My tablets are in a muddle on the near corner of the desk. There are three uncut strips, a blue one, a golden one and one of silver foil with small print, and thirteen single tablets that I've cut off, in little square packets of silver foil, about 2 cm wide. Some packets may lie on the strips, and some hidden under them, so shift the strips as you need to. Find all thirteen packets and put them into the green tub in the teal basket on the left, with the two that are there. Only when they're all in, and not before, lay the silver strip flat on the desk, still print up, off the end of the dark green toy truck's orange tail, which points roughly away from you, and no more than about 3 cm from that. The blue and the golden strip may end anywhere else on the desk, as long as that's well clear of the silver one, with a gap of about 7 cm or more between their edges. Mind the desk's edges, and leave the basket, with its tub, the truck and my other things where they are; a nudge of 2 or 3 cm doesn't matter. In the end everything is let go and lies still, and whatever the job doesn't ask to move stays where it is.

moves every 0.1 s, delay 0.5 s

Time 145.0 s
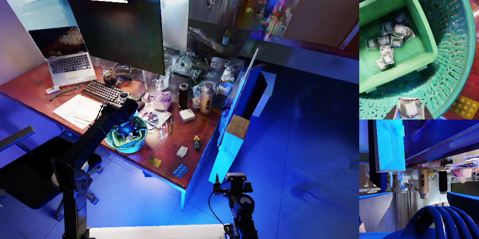C548 R553684328498527596400498498088 L438671377497596528600501504019

L502512508503502498514
L503498505502501498513
L502494503502501499508
L501496502
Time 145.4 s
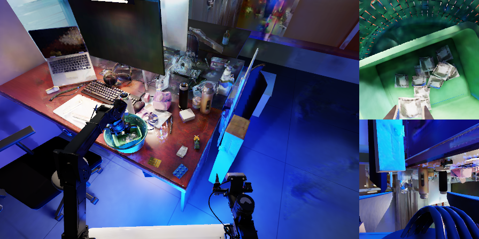C548 R553684328498527596400498498088 L424686388495596528599502510019

L501499501
L501498501
L501498501
L501498501
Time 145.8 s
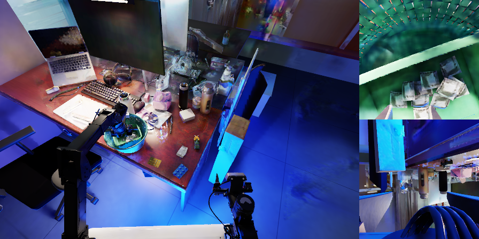C548 R553684328498527596400498498088 L424691390496596529600501509031

L501498501
L501497501
L501497500
hold
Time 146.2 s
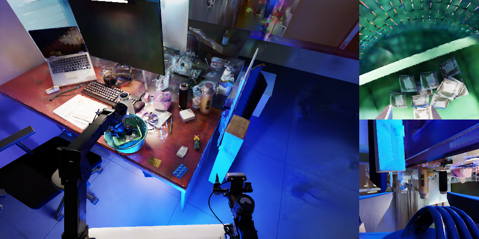C548 R553684328498527596400498498088 L424691391496596529600501509031

hold
hold
hold
R491498507497502501489 L501491497
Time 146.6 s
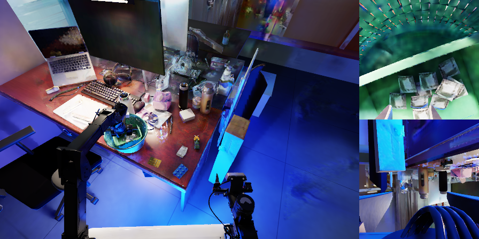C548 R553684328498527596400498498088 L424691391497596529600501508031

R483496514495503501489 L501481494
R469490530489511504494 L509466479504507498500
R457489543483517506500 L517457465509514495500
R450493549478523508500 L525464460515523492500
R451500546473526510500 L528476462519529491500
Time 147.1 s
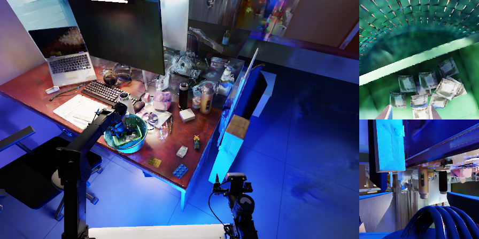C548 R552685328497529596400498498085 L424690391497595530600501508031

R452510541469526510500 L528488465521531490500
R454517536466525508500 L528490468522532490500
R454524533468522507500 L530492469523533490500
R454528530470519506500 L530495467523533489500
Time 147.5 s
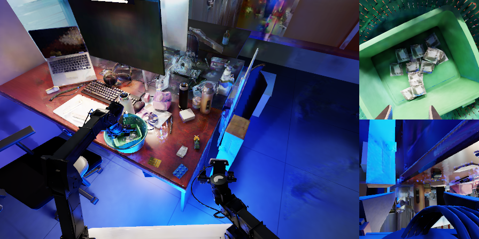C548 R536684340505551586400497507077 L427678380505593537600496497031

R470528517480512504500 L532498463523533489500
R486525505488507502500 L533499459522532489500
R497511499495504500500 L528500467517524492500
R500502499 L523500475512516495500
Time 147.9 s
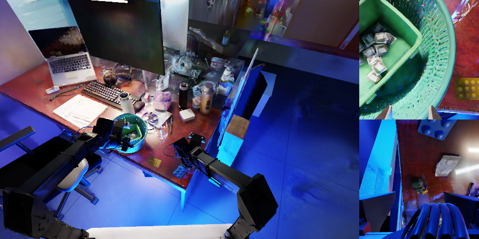C548 R517686358519577561407495535077 L435673366529582550592489463031

R503498498 L513500489507508497500
R503497498 L506499497503504498500
R503498498 L503499501
R502498499 L502500500
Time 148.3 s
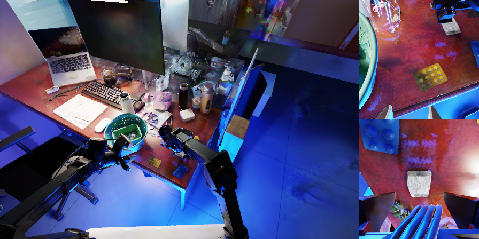C548 R502697368522592534414501551077 L447674348563560550566494425031

R502498500
R501498500
R501498500
R501498500
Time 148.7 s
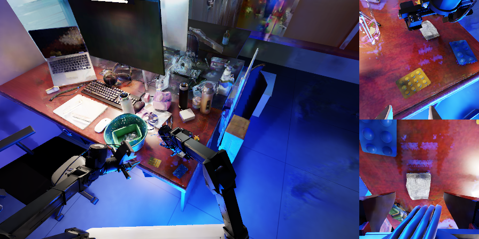C548 R502698368522592533415502552077 L451673344569554548558499418031

hold
hold
hold
hold
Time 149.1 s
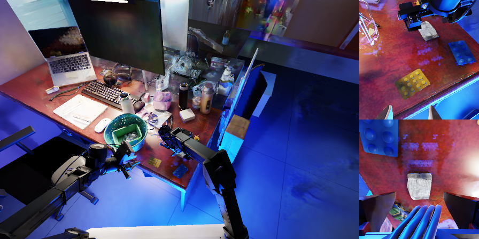C548 R502698368522592532415502552077 L451673344570553548557499418031

R501502501
R501505502
R502507503
R501509503
R501510503
R501511502
R501512502
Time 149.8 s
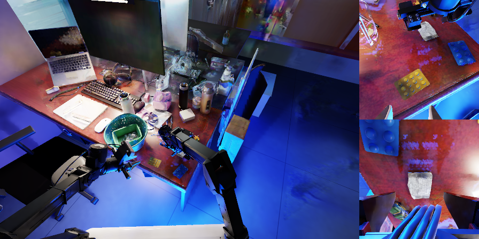C548 R502698368523592533415502553077 L452673344570553547557498418031

R501512502
R501512502
R501512503
R501512503
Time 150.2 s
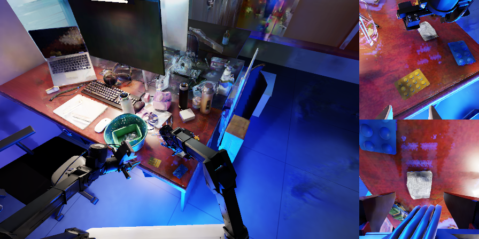C548 R503699369522592533415501553077 L452673344570553547557498418031

R501512502
R501512502
R501512502
R501511500
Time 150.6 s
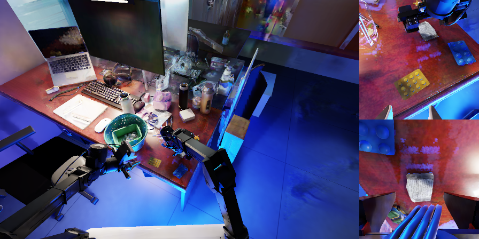C548 R504701370523592533415501553077 L452673344570553547557498418031

R501511498
R500500500500500500500
hold
R500502499
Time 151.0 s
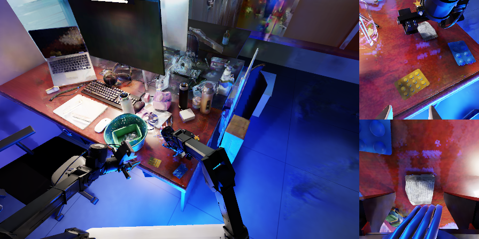C548 R504704371523591534415501553077 L452673344570553547557498418031

R500502499
R499502499500499500460
R499502499500499500460
R499502500500499500466
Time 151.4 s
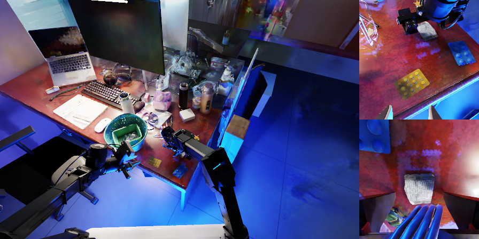C548 R505704371523591535415501553077 L452673344570553547557498418031

R500502499499500500485
R500502499499500500486
R500502499499500500486
hold
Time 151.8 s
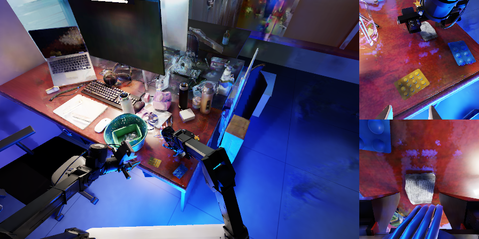C548 R505704371523591535415501553053 L452673344570553547557498418031

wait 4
R501492503
R503483507500499500490
R512473522501493500490
R519468535500486499490
R525471545500480499490
R526479546499476498490
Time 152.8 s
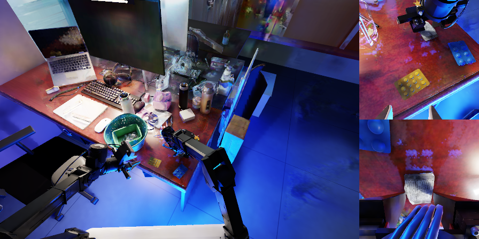C548 R505704371523591534415501553043 L452673344570553547557498418031

R525489546498474498490
R524492548499473499490
R523502546499476499490
R522511543499479499490
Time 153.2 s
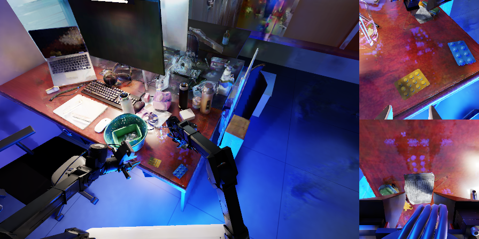C548 R509694381518591536411500545043 L452673344570553547557498418031

R513518527499487499490
R505520512500493500490
R498508506501497500490
R497499506503498501490
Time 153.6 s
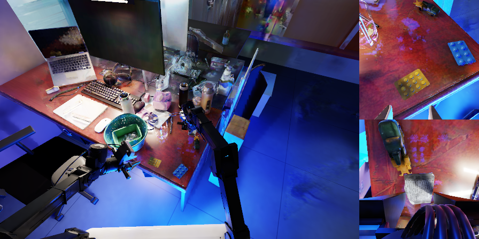C548 R520690400507592539401501517043 L452673344570553547557498418031

R498495504
R498494504
R498491505503500500490
R499491505503500500490
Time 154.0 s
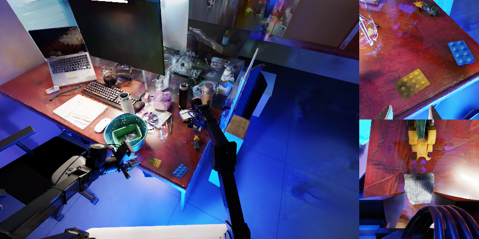C548 R526698409503593536400502503043 L452673344570553547557498418031

R499495502
hold
hold
R500497501
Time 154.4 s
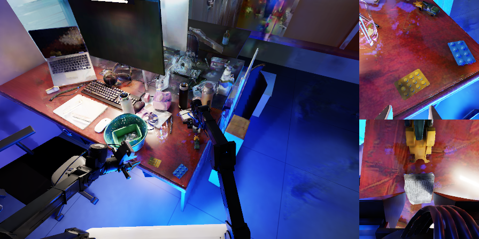C548 R526699409502593536400502502043 L452673344570553547557498418031

R501498501
hold
hold
hold
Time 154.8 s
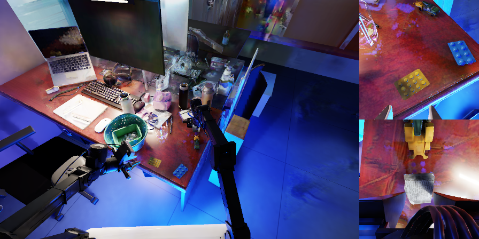C548 R525698410502593537400502502043 L452673344570553547557498418031

R500503500
R500506500
R500505500
R500505501
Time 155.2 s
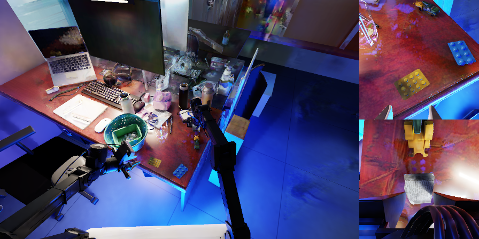C548 R525698410502592538400502502043 L452673344570553547557498418031

R500505501
R500504501
R500505501
R500506501
R500506500
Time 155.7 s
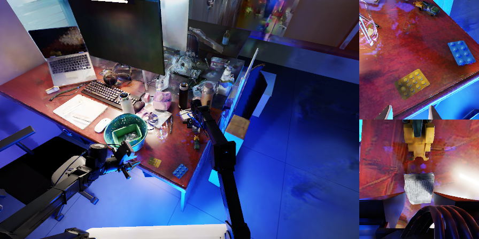C548 R525700410502593538400502502043 L452673344570553547557498418031

R500505500
R500505501
R500504501
R500503500
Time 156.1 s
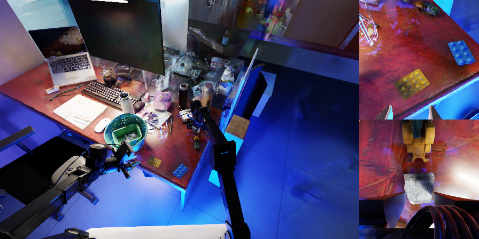C548 R525702410502592538400502502043 L452673344570553547557498418031

R500503499
R500503499499500500518
R500503499499500500518
R500503499499500500512
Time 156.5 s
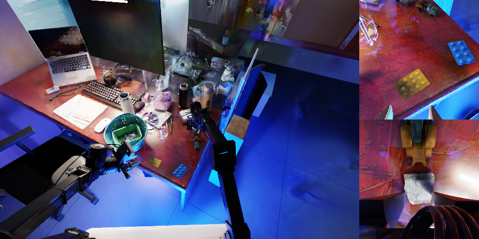C548 R525704410502592538400502502043 L452673344570553547557498418031

R500503499
R500502499
R500502499
R500502500
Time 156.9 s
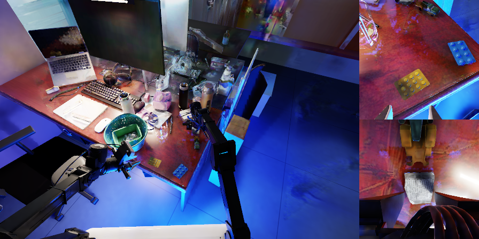C548 R525704410502592539400501502047 L452673344570553547557498418031

hold
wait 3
R501491497
R502481495
R512464479503499500500
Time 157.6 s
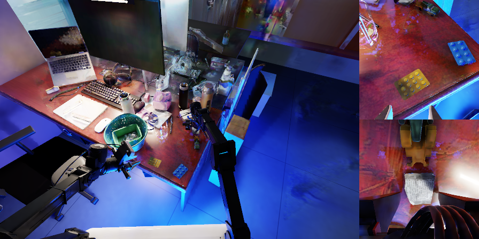C548 R525704410502592539400502502059 L452673344570553547557498418031

R520449467506499500500
R528446461511499501500
R531455457512499501500
R533464452511498500500
R532466452512497500500
R532469451511498500500
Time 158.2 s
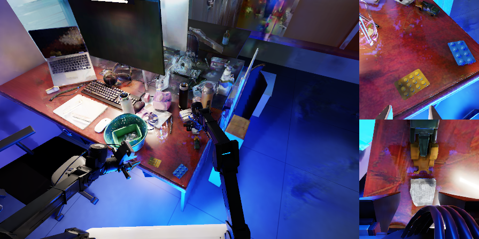C548 R528698403502593537400502501059 L452673344570553547557498418031

R532473450509498500500
R524482463506498500500
R516489475503499500500
R507496488
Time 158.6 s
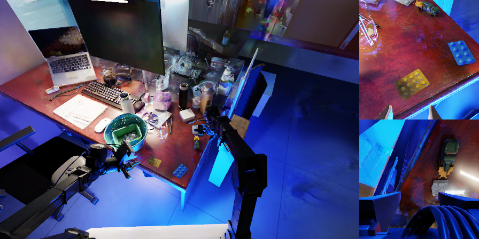C548 R541682384502588547400502501059 L452673344570553547557498418031

R502498496
hold
hold
hold
